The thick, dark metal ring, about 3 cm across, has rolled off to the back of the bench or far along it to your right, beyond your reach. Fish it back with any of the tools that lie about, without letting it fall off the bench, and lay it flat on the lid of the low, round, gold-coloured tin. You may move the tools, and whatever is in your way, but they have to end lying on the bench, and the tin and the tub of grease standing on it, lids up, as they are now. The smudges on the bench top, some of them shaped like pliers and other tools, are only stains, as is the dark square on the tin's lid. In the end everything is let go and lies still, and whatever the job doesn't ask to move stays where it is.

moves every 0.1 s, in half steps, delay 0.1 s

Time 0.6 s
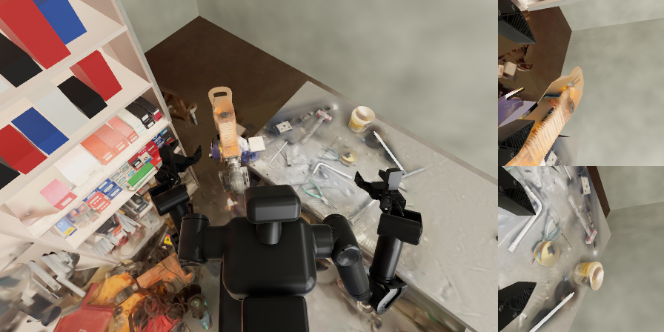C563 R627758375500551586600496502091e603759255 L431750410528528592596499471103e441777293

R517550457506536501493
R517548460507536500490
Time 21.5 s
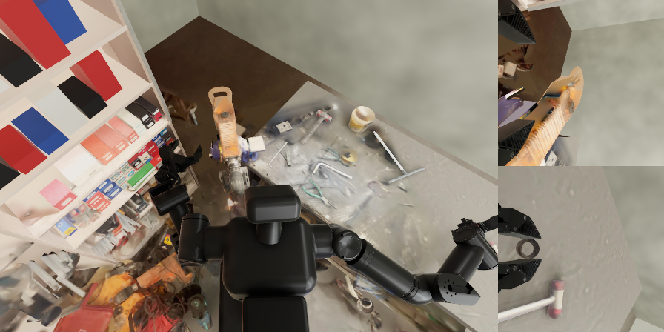C563 R743788319567571522532499405029e634719257 L431750410528528592596499471103e441777293

R467496534
R466496532502496499490
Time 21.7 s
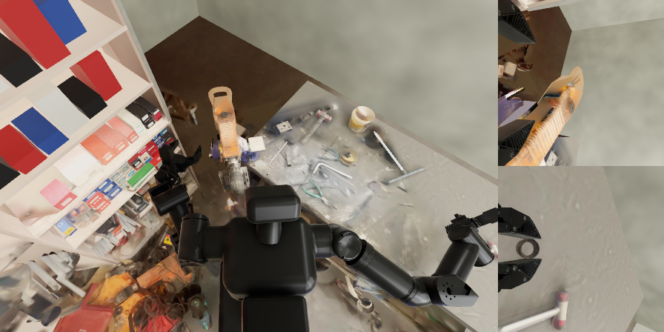C563 R738788324566571524535500406029e633720255 L431750410528528592596499471103e441777293

R454498540502494499490
R443496555503490501490
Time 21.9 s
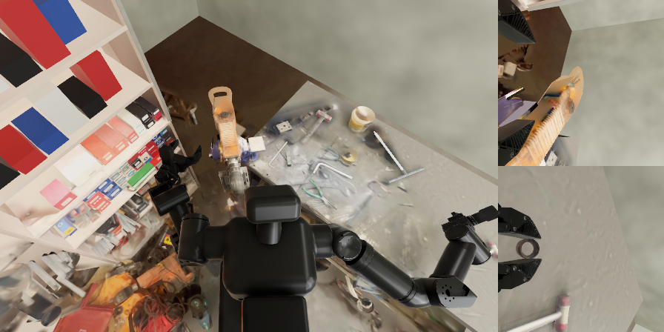C563 R734787327566571525536500407029e632721254 L431750410528528592596499471103e441777293

R466498532
R466498532500496500490e494518499
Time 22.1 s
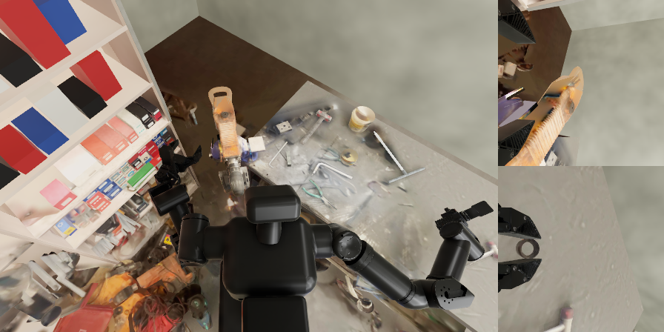C563 R729787331565571527538500408029e632722253 L431750410528528592596499471103e441777293

R453498541500496500490e492522498
R442496557503492501490
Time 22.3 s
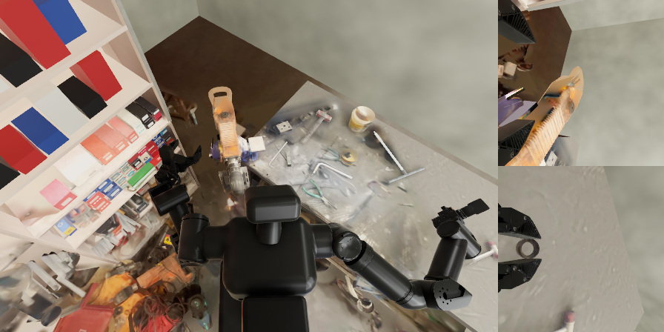C563 R726787334565571527539499408029e631723253 L431750410528528592596499471103e441777293

R465498535
R466498532500494500490
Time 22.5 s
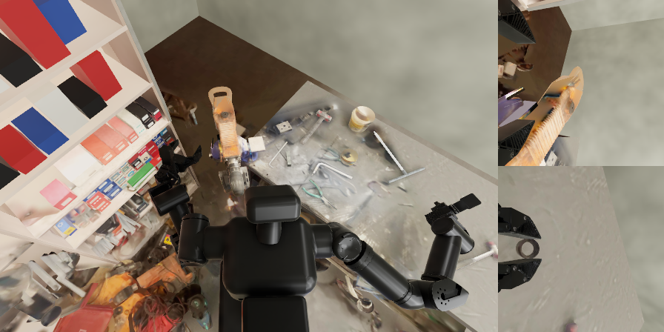C563 R721787339564571529541500409029e631725253 L431750410528528592596499471103e441777293

R453498541500494500490
R442496553502492499490
